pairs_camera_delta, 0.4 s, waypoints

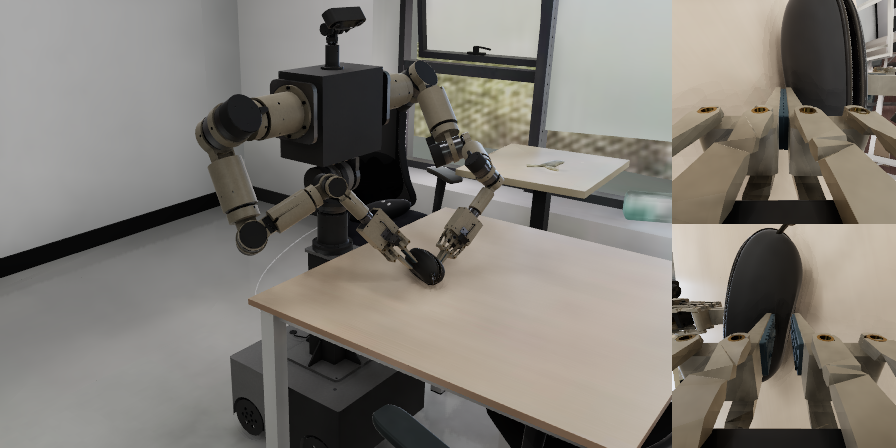R 207 106 1940, 66 66 36, -61 75 -25, 14. L 290 116 1991, -59 77 -24, -68 -63 -38, 0. Base. Head 0 54. Camera 822, 0 -94 -34

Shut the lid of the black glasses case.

R: position x=+5 y=+1 z=+4 rotation rx=+0.0 ry=+0.0 rz=-0.1 grip=-1 | L: position x=-1 y=-1 z=-1 rotation rx=-0.1 ry=+0.0 rz=+0.0 | base forward=+0 left=+0 turn_left=+0.0 | head pan=-0.1 tilt=-0.1
